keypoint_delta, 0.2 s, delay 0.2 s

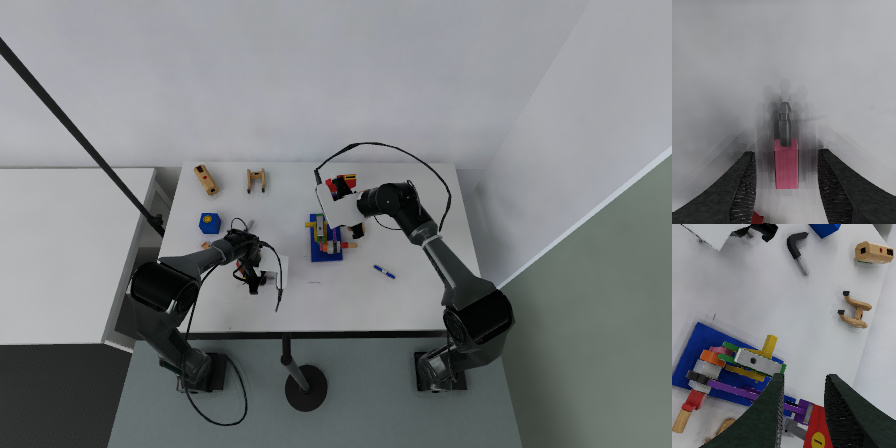R -2 715 444, -59 75 30, -36 -57 74, 26. L -209 964 371, 1 100 1, 1 1 -100, 38. Camera 980, 1 87 50, 100 -1 0

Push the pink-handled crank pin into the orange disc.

R500500500 L500499500500500538501500462
